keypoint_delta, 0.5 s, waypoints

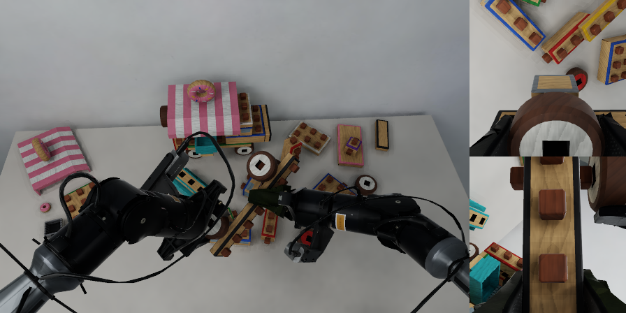R 44 569 274, -88 34 33, -43 -86 -26, 31. L -38 573 230, 42 87 27, 62 -49 61, 51. Camera 800, 0 84 54, 100 0 0

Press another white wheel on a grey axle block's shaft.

R502493496485470494512524510 L499500501474521476524481525
